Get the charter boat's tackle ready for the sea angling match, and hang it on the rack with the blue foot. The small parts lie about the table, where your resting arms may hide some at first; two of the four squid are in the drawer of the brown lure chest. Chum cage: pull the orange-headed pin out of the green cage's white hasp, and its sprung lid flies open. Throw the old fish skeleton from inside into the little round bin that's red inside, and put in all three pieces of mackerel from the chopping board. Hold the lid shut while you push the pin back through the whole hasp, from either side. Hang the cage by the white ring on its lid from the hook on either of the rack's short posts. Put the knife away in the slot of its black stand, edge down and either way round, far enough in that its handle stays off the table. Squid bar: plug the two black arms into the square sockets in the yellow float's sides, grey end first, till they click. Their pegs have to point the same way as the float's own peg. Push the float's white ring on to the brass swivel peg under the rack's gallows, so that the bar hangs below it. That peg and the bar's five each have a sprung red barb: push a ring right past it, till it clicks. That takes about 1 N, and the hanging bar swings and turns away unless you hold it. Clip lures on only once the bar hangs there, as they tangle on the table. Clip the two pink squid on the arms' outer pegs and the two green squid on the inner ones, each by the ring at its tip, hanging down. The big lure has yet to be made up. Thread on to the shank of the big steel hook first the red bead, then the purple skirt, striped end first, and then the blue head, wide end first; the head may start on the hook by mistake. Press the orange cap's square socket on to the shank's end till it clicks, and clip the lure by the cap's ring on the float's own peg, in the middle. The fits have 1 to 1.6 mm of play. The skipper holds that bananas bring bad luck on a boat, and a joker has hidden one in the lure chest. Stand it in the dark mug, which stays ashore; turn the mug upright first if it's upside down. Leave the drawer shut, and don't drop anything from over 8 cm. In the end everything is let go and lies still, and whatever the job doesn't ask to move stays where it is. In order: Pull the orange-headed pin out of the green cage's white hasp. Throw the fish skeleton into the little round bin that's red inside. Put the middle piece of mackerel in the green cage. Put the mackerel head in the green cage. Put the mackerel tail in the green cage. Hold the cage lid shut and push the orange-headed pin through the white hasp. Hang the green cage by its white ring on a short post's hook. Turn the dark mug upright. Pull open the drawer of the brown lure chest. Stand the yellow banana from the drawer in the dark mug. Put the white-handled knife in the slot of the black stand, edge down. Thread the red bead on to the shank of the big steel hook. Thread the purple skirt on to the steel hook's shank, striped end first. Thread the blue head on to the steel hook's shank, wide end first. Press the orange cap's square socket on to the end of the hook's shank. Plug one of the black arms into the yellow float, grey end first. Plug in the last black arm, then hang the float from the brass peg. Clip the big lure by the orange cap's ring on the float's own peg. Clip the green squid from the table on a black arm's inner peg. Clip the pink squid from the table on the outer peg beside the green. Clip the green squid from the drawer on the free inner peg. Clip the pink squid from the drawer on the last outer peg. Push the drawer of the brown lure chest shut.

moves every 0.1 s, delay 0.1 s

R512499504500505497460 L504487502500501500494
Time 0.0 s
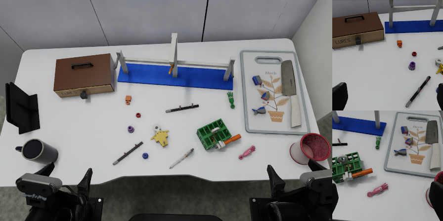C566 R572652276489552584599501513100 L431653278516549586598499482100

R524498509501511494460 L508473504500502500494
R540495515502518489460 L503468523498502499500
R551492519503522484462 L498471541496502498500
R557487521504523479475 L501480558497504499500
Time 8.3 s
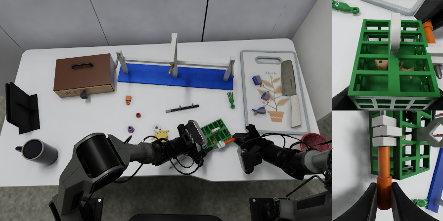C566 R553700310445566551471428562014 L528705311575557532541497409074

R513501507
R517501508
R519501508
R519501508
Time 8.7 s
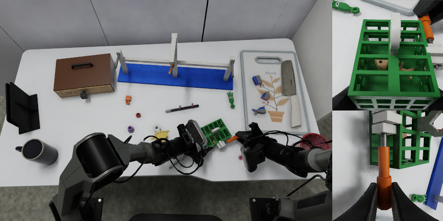C566 R557700312446566551469427561014 L528705311575557532541497409074

R521501509
R523501510
R520501508
R515500506
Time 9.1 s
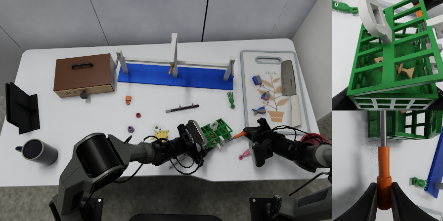C566 R564700316447567552469428562014 L528705310575557532541497409074

R506500501
hold
R498500498499499503490
R498499498
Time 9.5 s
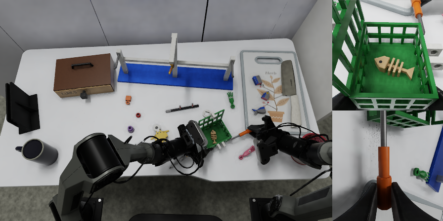C566 R567701317447568552469428562014 L528705310575557532541497409074

R498499498
R498499498
R497499498
R497499498
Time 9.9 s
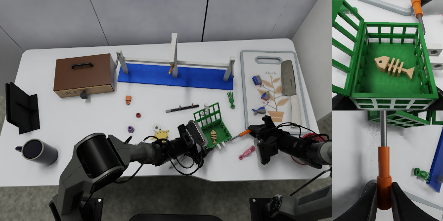C566 R568701317447568551469428563014 L528705310575557532541497409074

R497499498
R497499498
R497499498
R497499498
R498499499
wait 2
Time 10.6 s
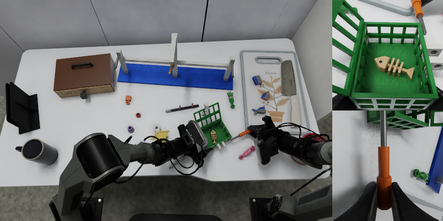C566 R567701317446567551470428563014 L528705310575557532541497409074

hold
R499485500500502499490 L500500500500500500520
R499472501500503498490 L501500499500500500520
R509465515505508494490 L501500499500500500511
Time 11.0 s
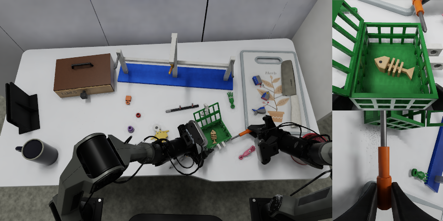C566 R567696317447566552472428563014 L528705310575557532541497409093

R520467529509513490490
R535474543512519486490 L488485494
R545478550514523484490 L476471489
R551486547508527484490 L471467487
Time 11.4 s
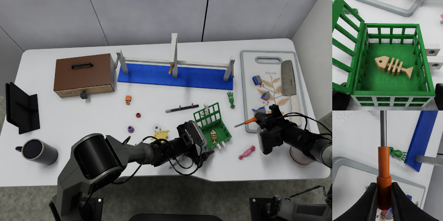C566 R575688328464565567473424559014 L525701308576557532541498409094

R553492542501530486490 L473471488
R544503530490532492490 L479480492
R533511520482533497490 L484487494
R525511511481535500490 L491494496
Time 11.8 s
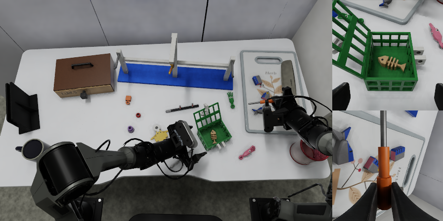C566 R589687340495571570484430570014 L519692306576556532540498409094

R522508507482537501490 L494499497
R514504500483538502490 L496501498
R506503494483537502490 L497501499
R485507482479528507490 L498501499
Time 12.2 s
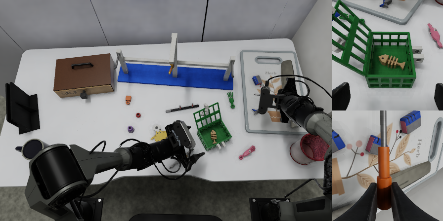C566 R593688343519583552515445582014 L518691305576556532540498409094

R467513474476520513490 L498501499
R450514470476508519490 L498501499
R440513470477500522490 L498501499
R433507473480493525490 L498501499
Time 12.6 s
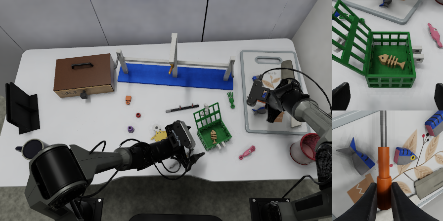C566 R581692336510595528537470588014 L518691305576557532540498409094

R429502477483490527490 L498501499
R436508482487491524490 L498501499
R446517487490492520490
R466529492493495512490
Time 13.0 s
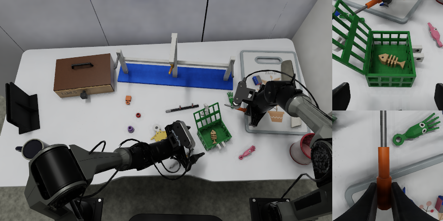C566 R562696331483598514535493593014 L517691305576557532541497409094

R481537495495497507490
R490531497498499503490
R494521497
R495509497
